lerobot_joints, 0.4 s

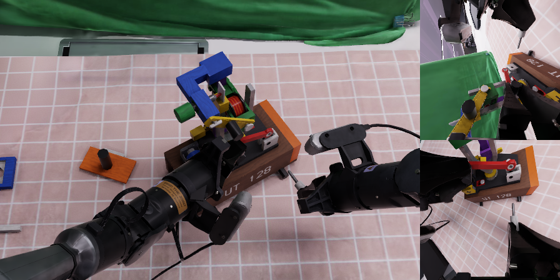R joints 10 95 -56 43 39 -44, 341 -126 98, 27 49 -83, 47 -81 -33, 12. L joints -38 101 -50 9 -28 88, 382 -12 147, 69 -63 -36, -20 31 -93, 15. Camera -1 14 861, 49 1 -87, 3 -100 0
{"right_j1.pos": 10.3, "right_j2.pos": 95.4, "right_j3.pos": -55.9, "right_j4.pos": 43.3, "right_j5.pos": 39.0, "right_j6.pos": -44.1, "right_grip.pos": 12, "left_j1.pos": -38.1, "left_j2.pos": 101.0, "left_j3.pos": -49.9, "left_j4.pos": 8.8, "left_j5.pos": -27.9, "left_j6.pos": 87.9, "left_grip.pos": 15}

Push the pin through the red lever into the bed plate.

{"right_j1.pos": 9.2, "right_j2.pos": 99.1, "right_j3.pos": -59.8, "right_j4.pos": 48.5, "right_j5.pos": 41.3, "right_j6.pos": -48.6, "right_grip.pos": 0, "left_j1.pos": -38.1, "left_j2.pos": 101.0, "left_j3.pos": -49.9, "left_j4.pos": 8.8, "left_j5.pos": -27.9, "left_j6.pos": 87.9, "left_grip.pos": 0}
